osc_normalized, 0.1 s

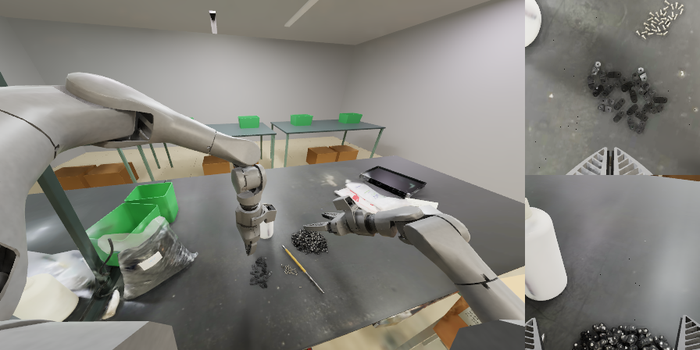R 390 -216 172, 63 44 -64, 58 -82 0, 119. L 257 75 146, 2 4 -100, -89 -46 -3, 2. Base. Camera -107 28 693, 87 0 -49, 0 -100 1

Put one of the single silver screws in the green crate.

[0.000, 0.000, 0.000, 0.000, 0.000, 0.000, -1.00, 0.020, 0.085, 0.024, 0.009, 0.010, -0.023, 1.00, 0.000, 0.000, 0.000]
